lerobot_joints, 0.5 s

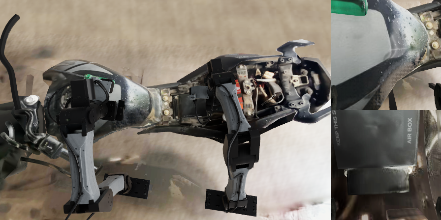R joints 16 121 107 -67 -3 -84, 423 -99 845, 12 9 -99, 98 17 14, 98. L joints 12 76 98 -85 6 11, 270 268 1051, 46 -1 -89, -1 -100 0, 98. Camera 30 -32 1821, 30 12 -95, 14 -99 -8
{"right_j1.pos": 16.0, "right_j2.pos": 121.1, "right_j3.pos": 106.6, "right_j4.pos": -67.2, "right_j5.pos": -3.0, "right_j6.pos": -84.0, "right_grip.pos": 100, "left_j1.pos": 12.0, "left_j2.pos": 75.8, "left_j3.pos": 97.8, "left_j4.pos": -84.6, "left_j5.pos": 6.0, "left_j6.pos": 11.0, "left_grip.pos": 100}

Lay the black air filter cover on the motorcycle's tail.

{"right_j1.pos": 15.8, "right_j2.pos": 128.5, "right_j3.pos": 106.3, "right_j4.pos": -66.7, "right_j5.pos": -2.9, "right_j6.pos": -84.8, "right_grip.pos": 100, "left_j1.pos": 12.0, "left_j2.pos": 75.8, "left_j3.pos": 97.8, "left_j4.pos": -84.6, "left_j5.pos": 6.0, "left_j6.pos": 11.0, "left_grip.pos": 100}
